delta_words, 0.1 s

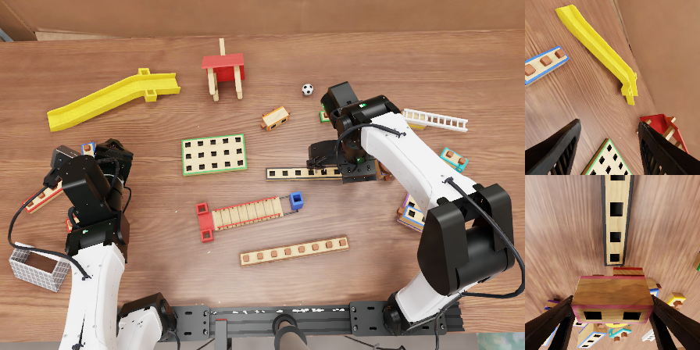R 207 774 306, 23 97 10, -5 -9 99, 63. L -320 704 300, -25 51 82, 45 -69 56, 54. Camera 872, -1 94 34, 100 1 0

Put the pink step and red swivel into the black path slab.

R down 2 near 2 tipnear 1 close 40
